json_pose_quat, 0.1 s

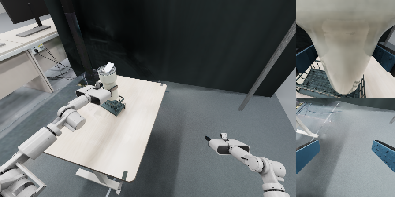R 523 -412 -21, 76 2 -65, 1 -100 -2, 94. L 744 232 215, 88 -41 -23, -42 -91 1, 82. Base. Camera 59 -1 745, 73 0 -68, 0 -100 0
{"right": {"position": [0.523, -0.412, -0.021], "rotation": [0.010, -0.909, 0.002, -0.417], "gripper": 0.094}, "left": {"position": [0.744, 0.232, 0.215], "rotation": [0.137, 0.766, -0.163, 0.607], "gripper": 0.082}, "base": [0.000, 0.000, 0.000]}

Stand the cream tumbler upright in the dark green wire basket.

{"right": {"rotation": [0.010, -0.909, 0.002, -0.416]}, "left": {"position": [0.773, 0.275, 0.222], "rotation": [0.122, 0.771, -0.136, 0.611], "gripper": 0.041}}
